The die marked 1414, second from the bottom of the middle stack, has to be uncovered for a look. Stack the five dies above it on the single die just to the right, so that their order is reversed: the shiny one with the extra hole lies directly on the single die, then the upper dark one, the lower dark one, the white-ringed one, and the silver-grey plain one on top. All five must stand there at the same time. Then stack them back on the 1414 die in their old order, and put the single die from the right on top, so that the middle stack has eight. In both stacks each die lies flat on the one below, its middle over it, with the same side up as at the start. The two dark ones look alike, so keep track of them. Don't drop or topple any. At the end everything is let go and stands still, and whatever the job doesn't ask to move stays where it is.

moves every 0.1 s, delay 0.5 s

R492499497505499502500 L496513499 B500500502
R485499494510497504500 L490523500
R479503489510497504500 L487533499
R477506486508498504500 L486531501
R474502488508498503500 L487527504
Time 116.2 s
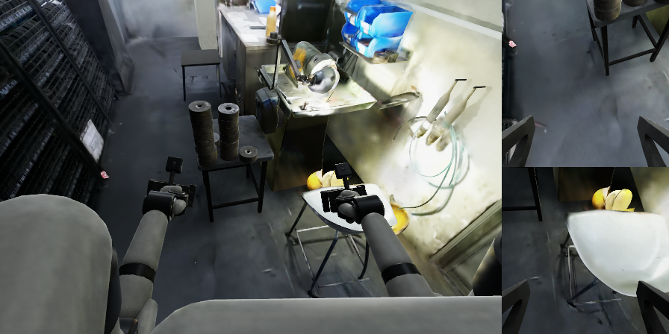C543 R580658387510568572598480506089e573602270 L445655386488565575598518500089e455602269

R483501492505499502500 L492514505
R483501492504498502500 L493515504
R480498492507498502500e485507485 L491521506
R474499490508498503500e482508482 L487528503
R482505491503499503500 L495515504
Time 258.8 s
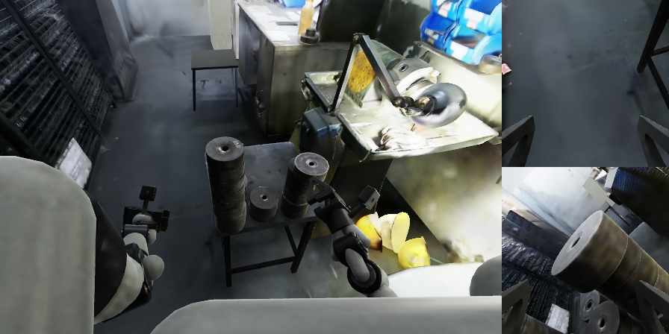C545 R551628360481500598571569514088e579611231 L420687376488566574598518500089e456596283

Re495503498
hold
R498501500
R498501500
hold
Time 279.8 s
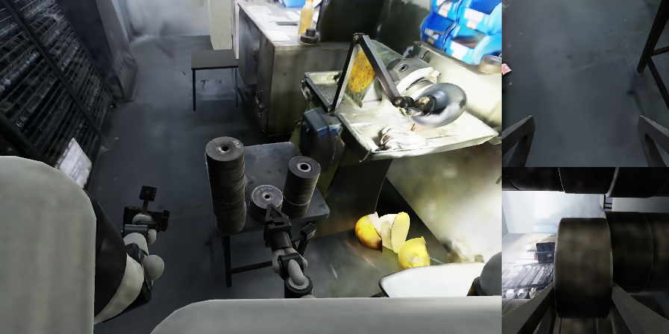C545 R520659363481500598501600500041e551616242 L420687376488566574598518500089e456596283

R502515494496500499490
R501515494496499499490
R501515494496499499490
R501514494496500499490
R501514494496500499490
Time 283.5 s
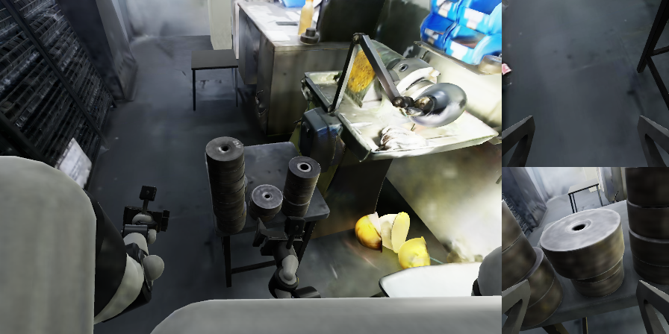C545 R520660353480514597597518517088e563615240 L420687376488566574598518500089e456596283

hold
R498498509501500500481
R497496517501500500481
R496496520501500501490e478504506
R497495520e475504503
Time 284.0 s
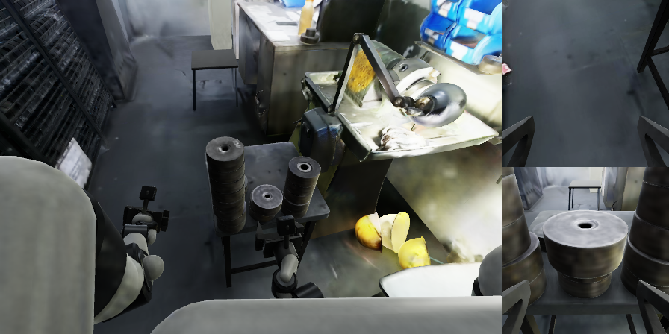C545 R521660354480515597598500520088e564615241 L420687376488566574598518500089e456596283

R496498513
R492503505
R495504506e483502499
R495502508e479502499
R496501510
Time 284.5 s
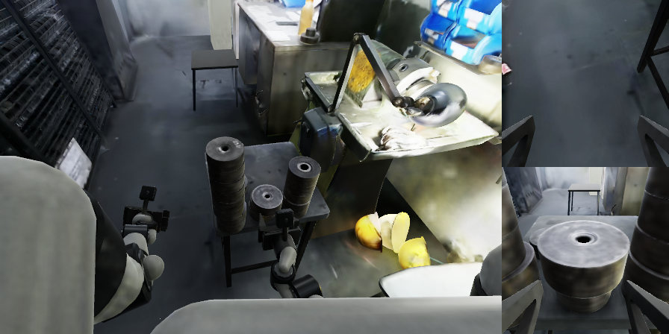C545 R522658360481513597598499519068e560615243 L420687376488566574598518500089e456596283

R496500512
R495501515
R496500519e487499516
R496498519e487498515
R496497513e498499512 Le501501500
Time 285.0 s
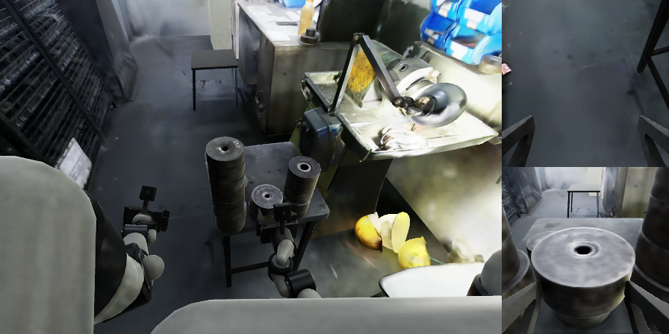C545 R520658363481513597598500519069e552616244 L420687376488566574598518500089e456596283

R496496511
R499497509
R499496507
R501497497502500500500
R502496489504500500500
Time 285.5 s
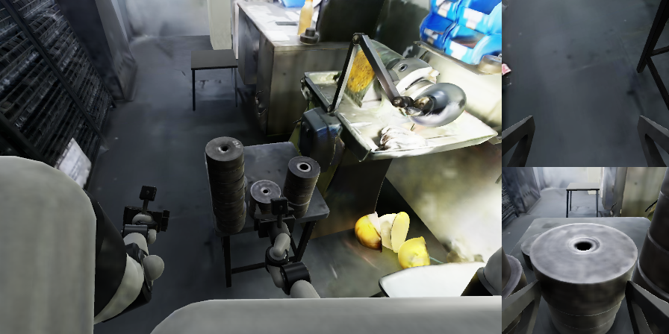C545 R518660369481514597598500519070e547616248 L420687376488566574598518500089e456596283

R510495478504500501519e501504474
R516495470503499500519e506504464
R514499473501499500512
R527490489502499500500
R538474504503499501500
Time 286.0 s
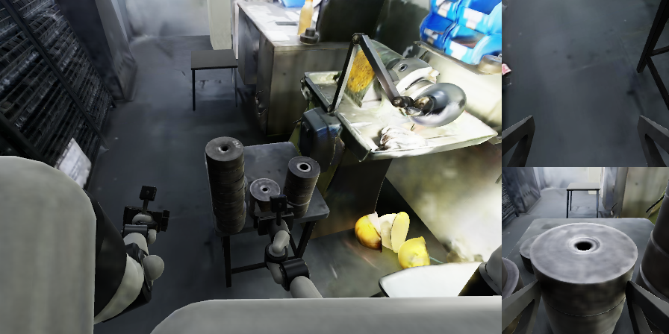C545 R518659370481513597598500519070e548615249 L420687376488566574598518500089e456596283

R549466511504499499500
R545466510505498500500
R538474507504498500500
R533476508504499500500
R516485505
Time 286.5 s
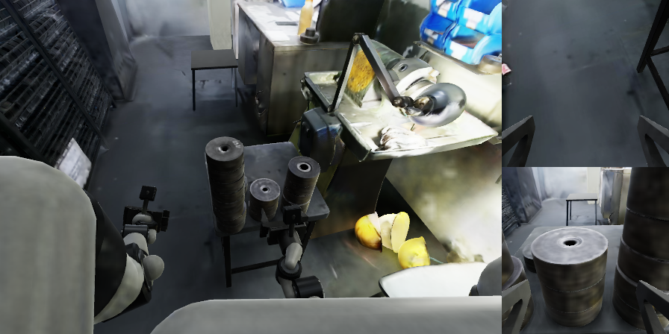C545 R527653362481507598598502519088e552616238 L420687376488566574598518500089e456596283

R503494503
R498501501
R497501500
R497500500
R497501500
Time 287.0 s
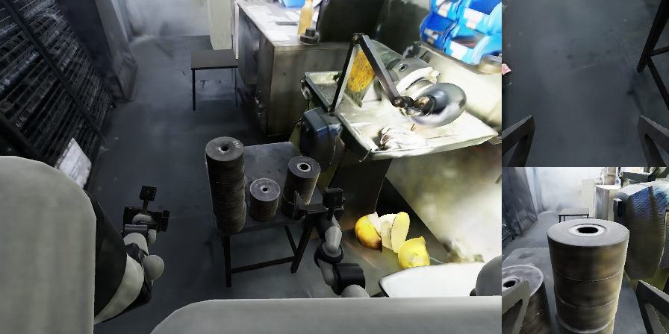C545 R548639366482500598598501518088e560616236 L420687376488566574598518500089e456596283

R498501500
hold
hold
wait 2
R498500511
R496499521
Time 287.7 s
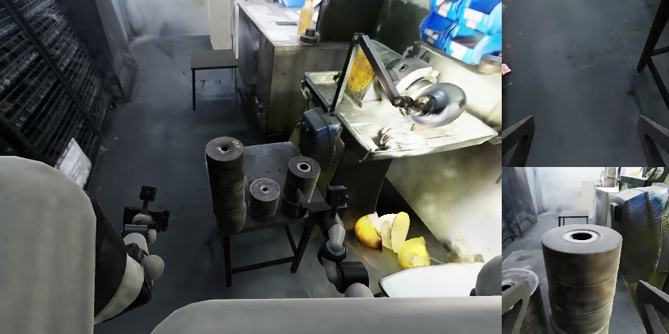C545 R549638367481500598598500519088e561616237 L420687376488566574598518500089e456596283

R495498528
R493496528
R495497522
R497496516
R498499509
R499500506
R499500504
R499500503
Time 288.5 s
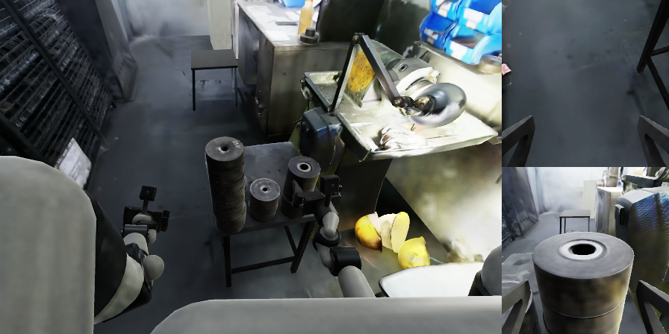C545 R547638377480500598598500520088e560616245 L420687376488566574598518500089e456596283

R500499503500500499482
R500499503500500499482
R500499503500500499483
R500499503
R501499498
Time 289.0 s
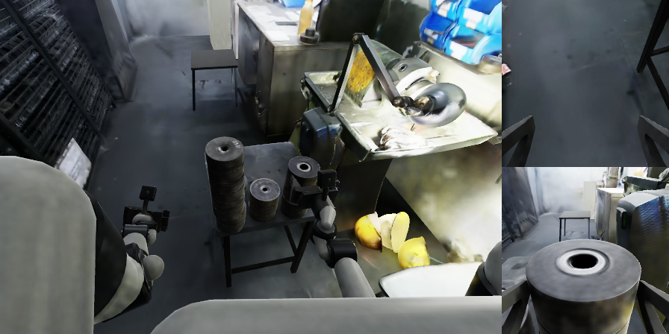C545 R546638380480500598598500520089e559615249 L420687376488566574598518500089e456596283

R502499493
R502501486
R503498482
R503498481
R503498484
R503498488
R503498492
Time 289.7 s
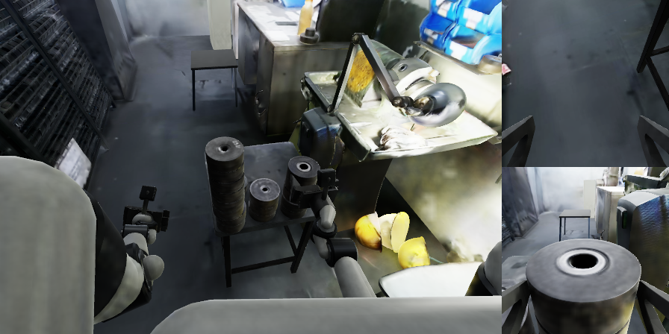C545 R546638380480501598598500520089e559615248 L420687376488566574598518500089e456596283

R502498495501501500514
R502497496
R503498490
R504502486
R504506484
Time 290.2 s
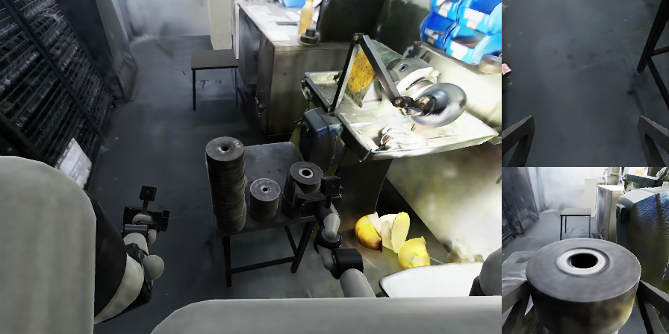C545 R547638373480501598598500520089e560616242 L420687376488566574598518500089e456596283

R503505490
R503502492500501504500
R503501492499501507500
R503502490499501508500
R504503490499501507500
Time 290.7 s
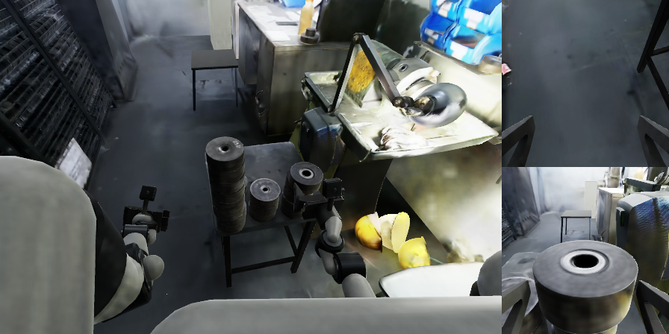C545 R547637370479501598598499521089e561616239 L420687376488566574598518500089e456596283

R504504490498501507500
R503503492499500506500
R502502495496500523500
R503502497493501541500
R502500498491502549500
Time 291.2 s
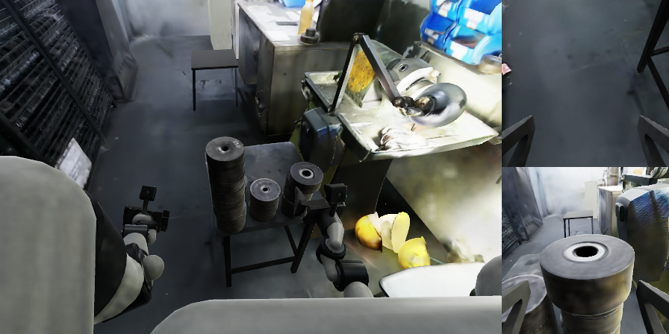C545 R547637367480500598598508520089e560616235 L420687376488566574598518500089e456596283

R501500498492501549500
R502500498492501548500
R503501498491502548500
R503500499495502529500e490500502 Le501501500
R504501499498502509500e505500499 Le501501500
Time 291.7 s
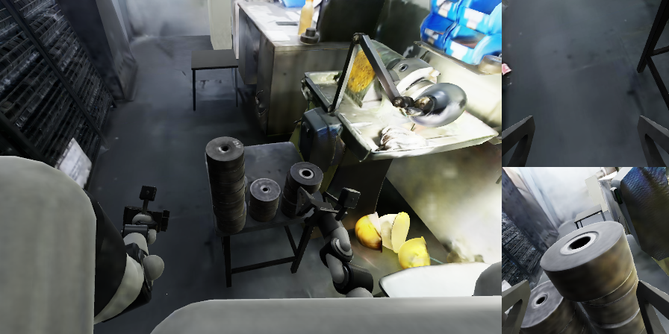C545 R548638364479501598585549518089e557616232 L420687376488566574598518500089e456596283

R504504498495501520500
R501504498495501519500e500501501 Le501501500
R502503500498501507500e506501499 Le501501500
R504504500495501520500
R501505499495500520500
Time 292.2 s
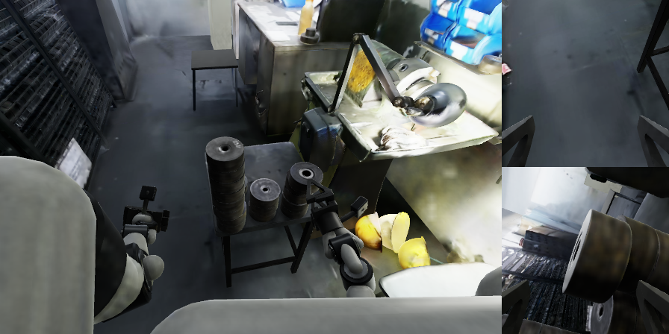C545 R548637364480499598534594508089e548616233 L420687376488566574598518500089e456596283

R503504499497501508500
R503504499
R503504499
R503504499
R503504499
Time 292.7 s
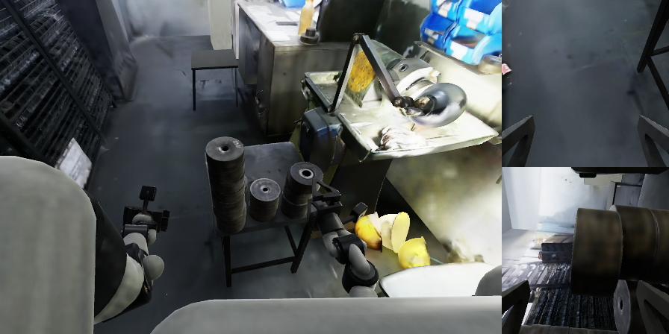C545 R548637364479499598504600502089e549617233 L420687376488566574598518500089e456596283

R502503499
R501502500
hold
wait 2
R500502506500500500487
R500504512500500500487
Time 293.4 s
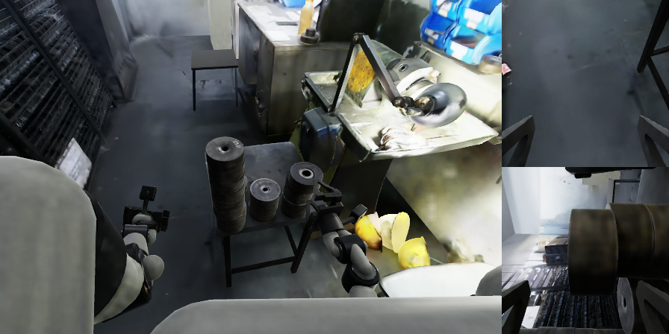C545 R548637364479499598500600501089e548617234 L420687376488566574598518500089e456596283

R500503515500500500492
R500499515
R500499511501500499460
R499499508501500499460
R499498504501500500466
R499500502500500500486
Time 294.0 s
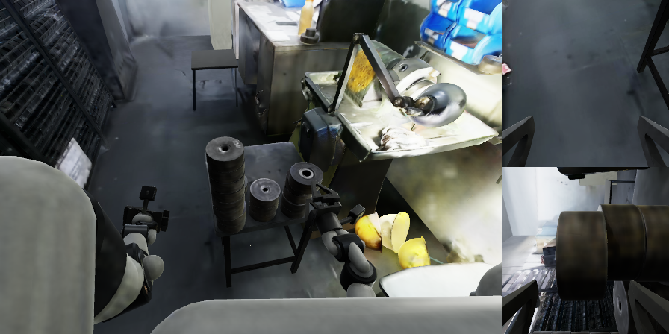C545 R548639366480501598500600499075e548617236 L420687376488566574598518500089e456596283

R499500501500500500486
R499500502500500500486
Re505501500 Le501501500
R499491505
R501481508
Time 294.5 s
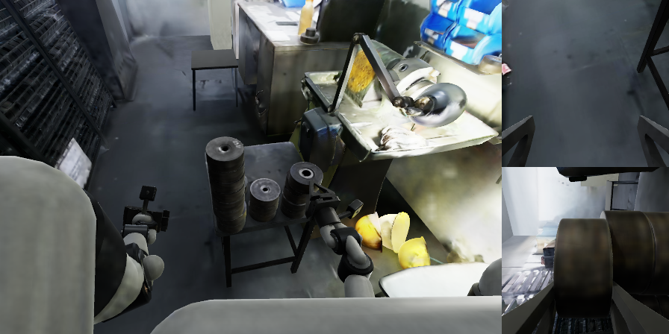C545 R548639370480500598500600500042e549617240 L420687376488566574598518500089e456596283

R499484506
R500488504
R500489504503500500490
R499489504503500500490
R500490504503500500490
R500490503
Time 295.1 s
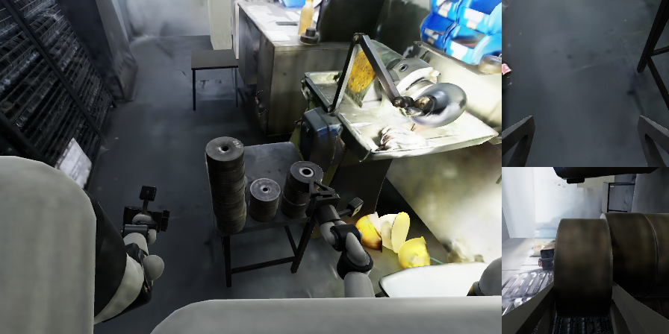C545 R548639371481503598500600497042e549617240 L420687376488566574598518500089e456596283

R500490503
R500491503
R500491503
R500491503
R500491503
R500492503
R500492503
R500492503
R500493502
R500493502
R500493502
R500493502
R499493502
R500494502
R499494502
R499494502
R499495502
R499494502
R499495502
R499495502
R499497501
R499498501
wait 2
